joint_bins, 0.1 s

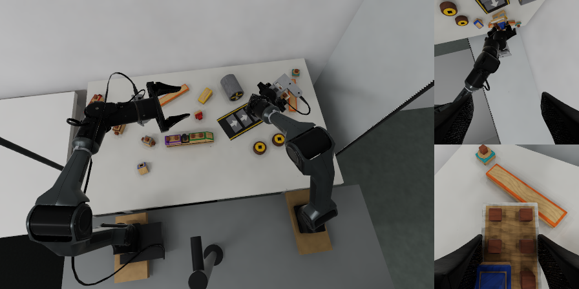R joints 20 119 -76 -48 51 109, 468 -277 63, 41 -46 -79, -83 -55 -12, 63. L joints -10 85 -66 -76 61 -67, 333 77 308, 31 -90 -32, 94 23 27, 81. Camera -46 -5 908, 37 -2 -93, -9 -100 -2

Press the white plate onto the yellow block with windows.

128 129 126 129 129 126 59 128 128 128 128 128 128 220
